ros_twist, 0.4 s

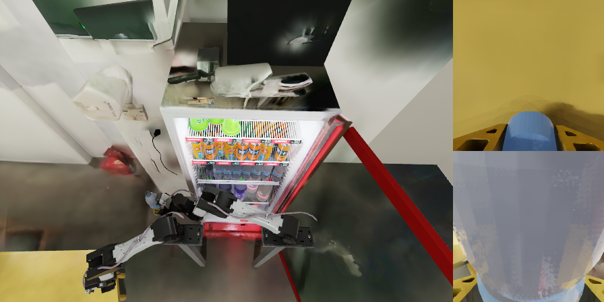R 173 385 335, 16 96 -25, 99 -16 0, 54. L -175 669 37, -16 40 -90, 93 37 0, 28. Camera -196 24 1419, 55 1 -84, 2 -100 0

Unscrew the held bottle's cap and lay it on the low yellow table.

right_twist: {linear: {x: 0.000, y: 0.000, z: 0.000}, angular: {x: 0.00, y: 0.00, z: 0.00}}
right_gripper: {position: 0.013}
left_twist: {linear: {x: -0.005, y: 0.016, z: -0.021}, angular: {x: 0.01, y: 0.01, z: 0.00}}
left_gripper: {position: 0.000}
